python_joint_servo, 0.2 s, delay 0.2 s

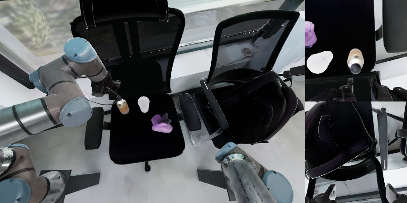R joints 44 -126 109 -95 -71 -42, 375 -572 600, 48 -2 -88, 0 100 -2, 88. L joints 37 -87 104 -112 -82 -53, 449 180 402, 18 0 -98, -1 100 0, 36. Camera 88 -30 950, 47 -2 -88, -3 -100 0
right.servo_j([0.767, -2.199, 1.911, -1.653, -1.239, -0.732])
right.gripper.move(0.088)
left.servo_j([0.639, -1.516, 1.809, -1.960, -1.430, -0.927])
left.gripper.move(0.036)

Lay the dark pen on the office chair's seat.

left.servo_j([0.793, -1.669, 1.781, -1.735, -1.510, -0.751])
